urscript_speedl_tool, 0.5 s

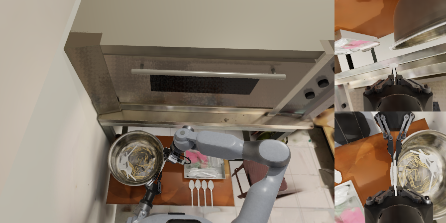R 18 1138 338, -28 96 -4, -88 -25 40, 6. L -6 1130 279, 38 12 92, -88 -25 40, 7. Camera 1316, 2 87 50, 100 -2 0

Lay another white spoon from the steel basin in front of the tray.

speedl(in_tool([0.000, -0.003, 0.001, 0.00, 0.00, 0.00]), a=5) # right
rq_move(255) # right
speedl(in_tool([-0.001, 0.000, -0.057, 0.00, 0.00, 0.00]), a=5) # left
rq_move(185) # left
